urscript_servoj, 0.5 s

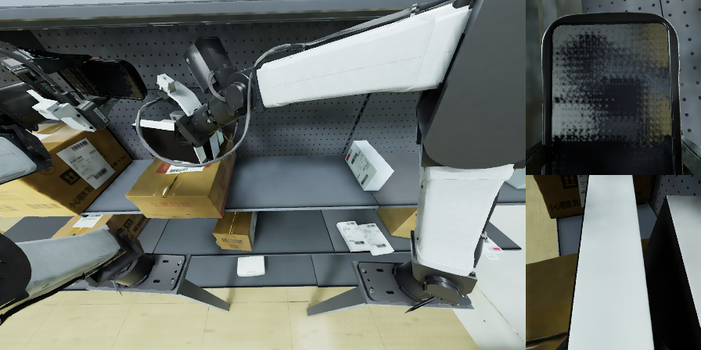R joints 60 117 102 -16 -17 -10, 251 231 225, 15 85 -50, 98 -18 -1, 26. L joints 49 52 30 55 77 69, 257 353 351, 86 -50 12, 20 10 -97, 71. Camera -79 3 417, 71 4 -70, 4 -100 -2
servoj([1.0537, 2.0499, 1.7880, -0.2864, -0.2960, -0.1700]) # right
rq_move(188) # right
servoj([0.8515, 0.9064, 0.5187, 0.9589, 1.3362, 1.2019]) # left
rq_move(71) # left

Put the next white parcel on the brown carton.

servoj([1.0502, 2.0703, 1.7456, -0.2543, -0.2955, -0.1777]) # right
rq_move(226) # right
servoj([0.8515, 0.9064, 0.5180, 0.9622, 1.3362, 1.2019]) # left
rq_move(126) # left
